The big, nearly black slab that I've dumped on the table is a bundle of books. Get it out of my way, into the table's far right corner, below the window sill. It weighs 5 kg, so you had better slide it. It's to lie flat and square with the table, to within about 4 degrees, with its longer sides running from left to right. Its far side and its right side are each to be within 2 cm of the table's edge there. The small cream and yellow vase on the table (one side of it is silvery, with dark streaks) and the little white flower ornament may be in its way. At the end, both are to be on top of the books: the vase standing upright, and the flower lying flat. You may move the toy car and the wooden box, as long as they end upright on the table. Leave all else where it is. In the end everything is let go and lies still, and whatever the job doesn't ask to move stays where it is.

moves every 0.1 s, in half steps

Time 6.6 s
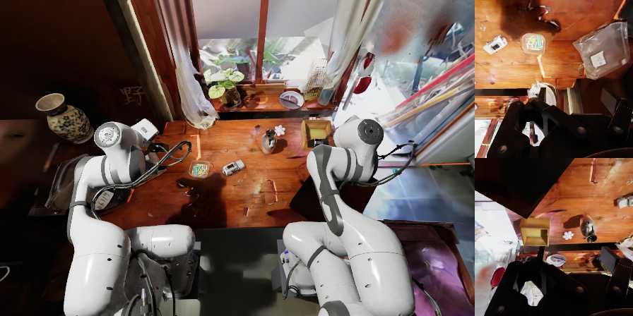C558 R585703391498588547400497500089e572659243 L416705388500589546400500500089e433659239

R475526535494496500500
R452552568489494497500
R427576600483490497500
R413590620479490498500
R408594630477490500500
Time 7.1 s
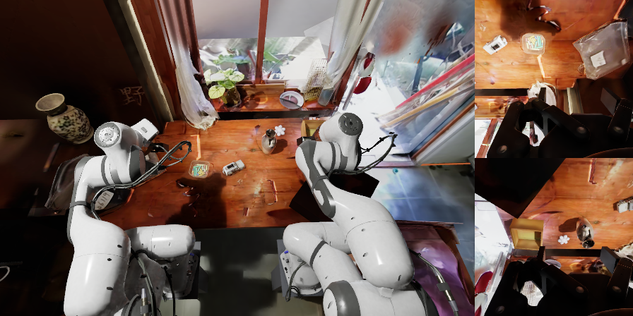C558 R577712399498590543400500496089e574650252 L416705388500589546400500500089e433659239

R410588637477490500500
R411584641477492500500
R412582643477492500500
R411584644477492500500
R410584643479492498500
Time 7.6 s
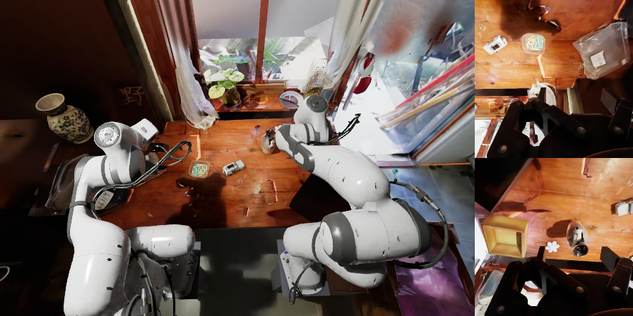C558 R561731422497595530401501488089e573634290 L416705388500589546400500500089e433659239

R417578633480492500500
R423570622483494500500
R436556606487496501500
R444546592490496501500
R449538582490496501500
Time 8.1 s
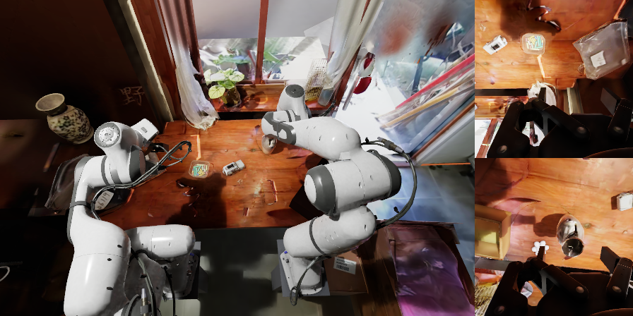C558 R550744440497598521402501482089e569634318 L416705388500589546400500500089e433659239

R452534574490498501500
R464520554492498500500
R475508535494500500500
R485498520
R490490510
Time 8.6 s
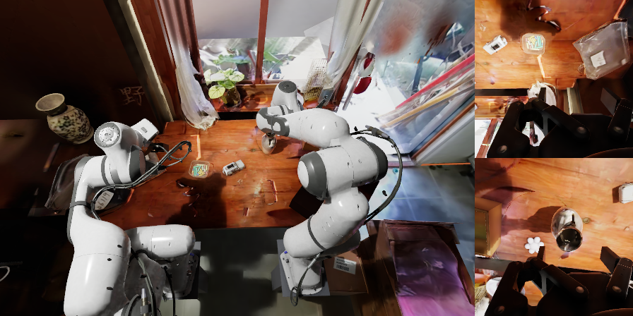C558 R545749447497598518402500480089e567636329 L416705388500589546400500500089e433659239

R493488504
R491490503
R494492503
R496496501
hold
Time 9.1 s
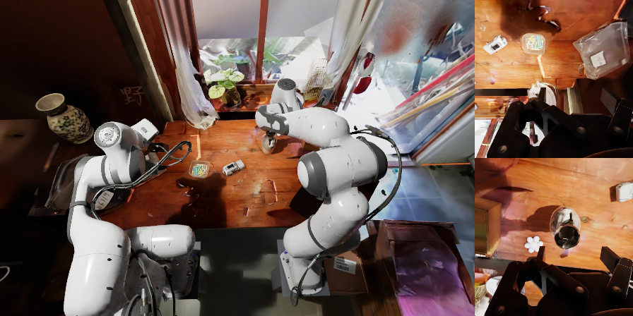C558 R544747447497598517402500481089e567636329 L416705388500589546400500500089e433659239

hold
hold
hold
hold
hold
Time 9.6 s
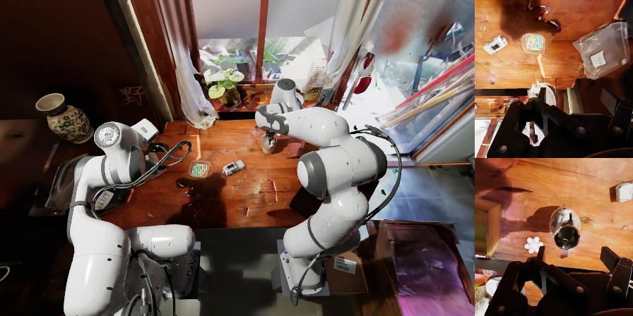C558 R544747447497599517402500481089e567637330 L416705388500589546400500500089e433659239

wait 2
R500530506
R500560508
R501556510
R500562511
R500558511
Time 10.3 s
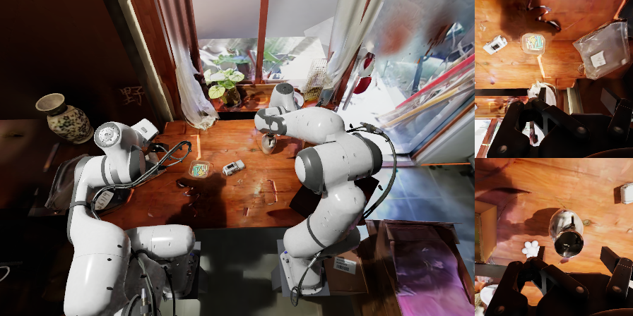C558 R544755448497599515402500481089e566638334 L416705388500589546400500500089e433659239

R501548510
R503544509
R503534509
R503528506
R503520506
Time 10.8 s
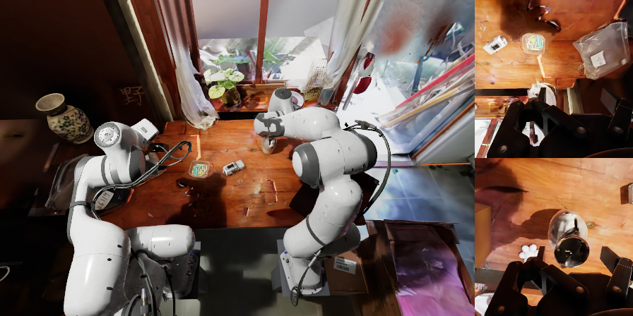C558 R543762449497599515402500481089e565641339 L416705388500589546400500500089e433659239

R504516504
R504514504
R504514504
R504512504
R504508504
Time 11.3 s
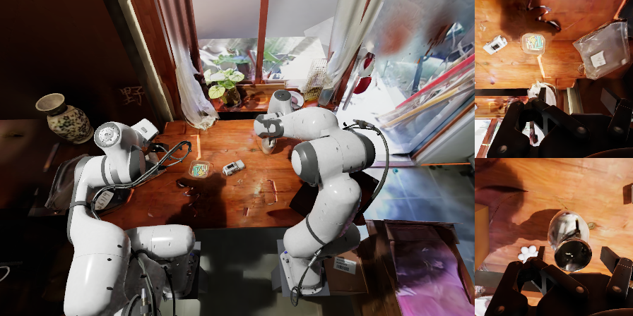C558 R543765450497599515402500481089e565641341 L416705388500589546400500500089e433659239

R506504503503500500460
R506502503503500500460
R506500503504500499460
R506500503503500500460
R506502500503502500460
